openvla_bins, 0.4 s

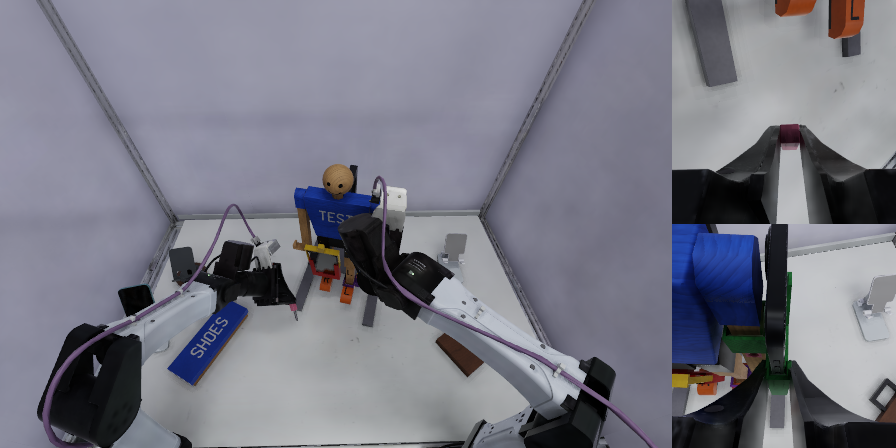R 100 31 673, 22 -46 86, 97 15 -17, 16. L -121 193 811, 64 15 76, 77 -19 -61, 13. Camera 836, 0 -69 -72

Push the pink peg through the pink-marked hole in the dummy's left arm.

128 129 128 128 128 128 0 134 127 123 156 140 147 0
